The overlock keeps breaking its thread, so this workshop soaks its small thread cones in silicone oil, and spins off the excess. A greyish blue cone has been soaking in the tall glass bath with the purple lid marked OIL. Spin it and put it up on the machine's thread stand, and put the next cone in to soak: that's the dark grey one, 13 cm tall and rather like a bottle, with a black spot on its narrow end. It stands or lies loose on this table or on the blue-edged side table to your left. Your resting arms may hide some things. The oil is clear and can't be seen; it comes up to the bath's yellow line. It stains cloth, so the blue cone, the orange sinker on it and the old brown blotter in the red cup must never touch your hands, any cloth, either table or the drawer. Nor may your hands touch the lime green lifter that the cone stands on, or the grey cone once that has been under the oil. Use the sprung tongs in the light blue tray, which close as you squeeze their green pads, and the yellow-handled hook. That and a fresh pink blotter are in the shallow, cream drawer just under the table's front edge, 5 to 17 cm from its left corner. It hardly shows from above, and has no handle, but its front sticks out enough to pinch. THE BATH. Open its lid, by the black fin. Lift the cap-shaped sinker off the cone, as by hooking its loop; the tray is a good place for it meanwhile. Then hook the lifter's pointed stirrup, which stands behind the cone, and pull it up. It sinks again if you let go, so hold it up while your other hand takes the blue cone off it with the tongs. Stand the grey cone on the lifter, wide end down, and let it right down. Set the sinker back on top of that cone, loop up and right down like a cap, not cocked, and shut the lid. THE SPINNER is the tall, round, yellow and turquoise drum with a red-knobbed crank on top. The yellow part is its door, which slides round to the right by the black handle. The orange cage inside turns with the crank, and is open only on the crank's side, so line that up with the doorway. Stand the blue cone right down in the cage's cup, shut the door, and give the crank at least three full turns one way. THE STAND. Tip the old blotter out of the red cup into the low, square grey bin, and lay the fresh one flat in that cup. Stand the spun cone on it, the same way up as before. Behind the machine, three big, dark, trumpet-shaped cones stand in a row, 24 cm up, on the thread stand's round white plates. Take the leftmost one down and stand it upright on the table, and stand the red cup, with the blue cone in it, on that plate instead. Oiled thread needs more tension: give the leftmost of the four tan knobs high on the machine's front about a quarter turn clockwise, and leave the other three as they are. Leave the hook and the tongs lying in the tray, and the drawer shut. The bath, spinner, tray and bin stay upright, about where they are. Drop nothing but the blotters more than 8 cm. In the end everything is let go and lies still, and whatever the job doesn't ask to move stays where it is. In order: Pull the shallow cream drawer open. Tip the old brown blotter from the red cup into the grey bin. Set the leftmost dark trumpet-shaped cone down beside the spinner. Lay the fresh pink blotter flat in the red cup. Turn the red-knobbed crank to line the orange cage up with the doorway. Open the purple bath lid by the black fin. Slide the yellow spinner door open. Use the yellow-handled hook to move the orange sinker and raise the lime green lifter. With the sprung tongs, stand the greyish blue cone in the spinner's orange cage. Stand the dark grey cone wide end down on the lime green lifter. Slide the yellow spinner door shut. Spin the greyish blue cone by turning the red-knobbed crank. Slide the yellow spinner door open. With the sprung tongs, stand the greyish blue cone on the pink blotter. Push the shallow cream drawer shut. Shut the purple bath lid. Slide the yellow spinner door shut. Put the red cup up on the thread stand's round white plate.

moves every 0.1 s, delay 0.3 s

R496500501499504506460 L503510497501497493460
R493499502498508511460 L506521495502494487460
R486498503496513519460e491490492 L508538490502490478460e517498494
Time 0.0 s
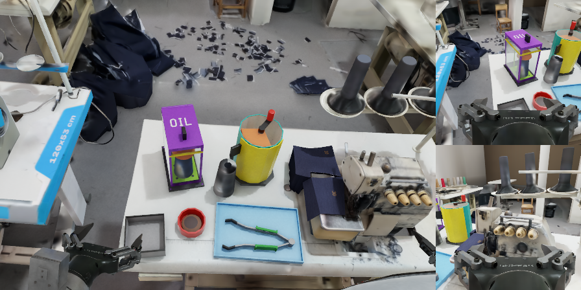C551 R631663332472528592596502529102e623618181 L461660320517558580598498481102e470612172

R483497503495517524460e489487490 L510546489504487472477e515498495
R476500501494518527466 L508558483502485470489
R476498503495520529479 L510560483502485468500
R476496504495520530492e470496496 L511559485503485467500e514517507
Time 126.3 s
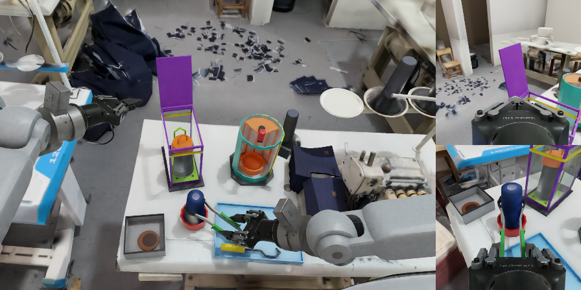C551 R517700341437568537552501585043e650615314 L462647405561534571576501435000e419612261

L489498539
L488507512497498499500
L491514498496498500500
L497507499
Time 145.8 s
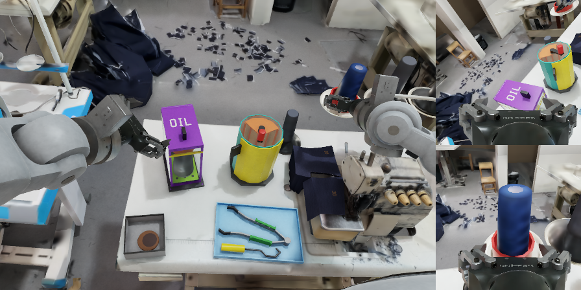C551 R598652418509555583599500489095e664615300 L476634371536557574565541436100e418531254

R492470462
R493470462
R495482477
R496493493
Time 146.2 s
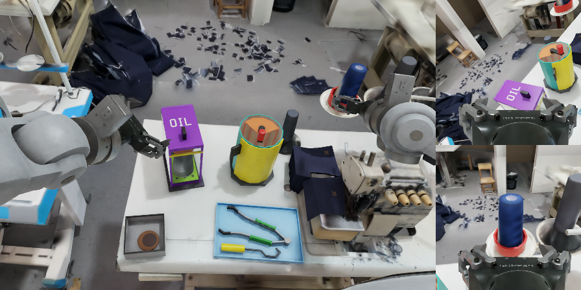C551 R597642406510555583599500489095e668613297 L476634371536557574565541436100e418531254

hold
hold
hold
hold
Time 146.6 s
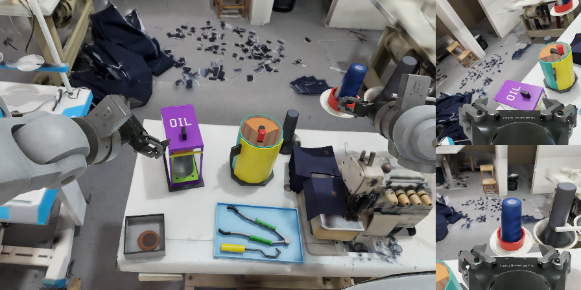C551 R596636398509555583599500490095e670611295 L476634371536557574565541436100e418531254

hold
hold
hold
hold
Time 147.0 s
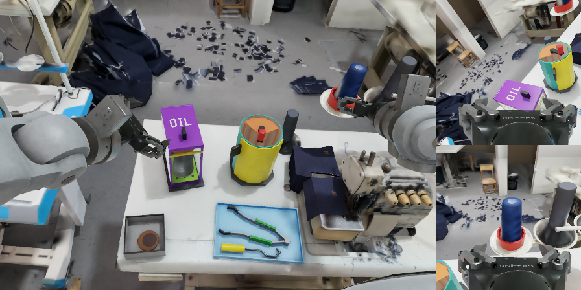C551 R596636398509555583599500490095e670611295 L476634371536557574565541436100e418531254

hold
hold
hold
hold
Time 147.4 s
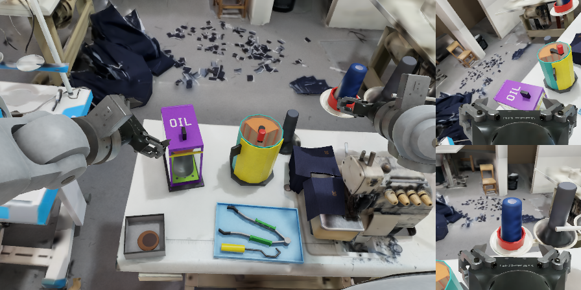C551 R596636398509555583599500490095e670611295 L476634371536557574565541436100e418531254

hold
hold
hold
hold
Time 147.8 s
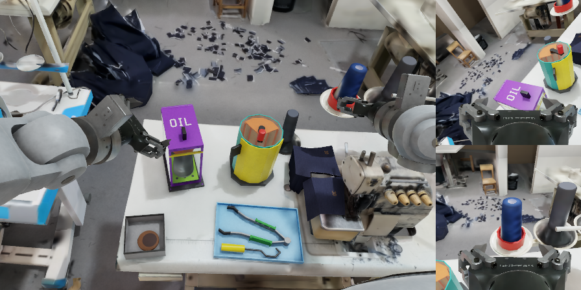C551 R596636398509555583599500490095e670611295 L476634371536557574565541436100e418531254

done
